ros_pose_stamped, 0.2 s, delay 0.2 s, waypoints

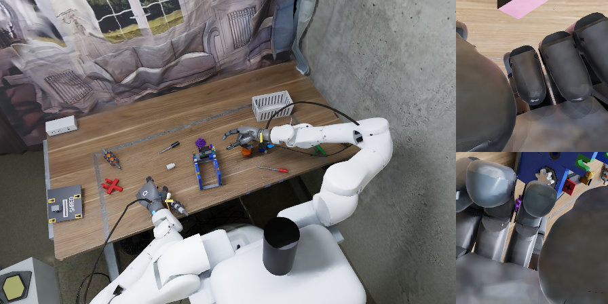R 520 -95 133, -18 86 -47, -83 12 54, 95, tips -64 -112 231, -66 -225 230, -8 -128 156, 13 -124 144, 20 -139 139. L 467 250 72, 44 -22 -87, 69 70 18, 46, tips -58 145 227, -57 201 227, -16 144 139, 0 148 130, 17 150 127. Camera -195 170 1238, 52 -19 -83, -34 -94 0
right_pose: {position: {x: 0.5204, y: -0.0951, z: 0.1333}, orientation: {x: -0.453, y: 0.729, z: 0.482, w: 0.175}}
right_gripper: {position: 0.0950}
right_thumb: {thumb_x: -0.0640, thumb_y: -0.1123, thumb_z: 0.2308}
right_index: {index_x: -0.0656, index_y: -0.2247, index_z: 0.2298}
right_middle: {middle_x: -0.0081, middle_y: -0.1280, middle_z: 0.1560}
right_ring: {ring_x: 0.0127, ring_y: -0.1242, ring_z: 0.1441}
right_little: {little_x: 0.0202, little_y: -0.1393, little_z: 0.1391}
left_pose: {position: {x: 0.4671, y: 0.2502, z: 0.0721}, orientation: {x: 0.388, y: 0.885, z: -0.012, w: 0.256}}
left_gripper: {position: 0.0464}
left_thumb: {thumb_x: -0.0579, thumb_y: 0.1448, thumb_z: 0.2269}
left_index: {index_x: -0.0568, index_y: 0.2006, index_z: 0.2269}
left_middle: {middle_x: -0.0164, middle_y: 0.1437, middle_z: 0.1387}
left_ring: {ring_x: 0.0004, ring_y: 0.1479, ring_z: 0.1298}
left_little: {little_x: 0.0173, little_y: 0.1503, little_z: 0.1266}

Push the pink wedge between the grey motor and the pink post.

right_pose: {position: {x: 0.5204, y: -0.0946, z: 0.1335}, orientation: {x: -0.453, y: 0.730, z: 0.482, w: 0.175}}
left_pose: {position: {x: 0.4562, y: 0.2690, z: 0.0616}, orientation: {x: 0.329, y: 0.908, z: -0.027, w: 0.259}}
left_gripper: {position: 0.0470}
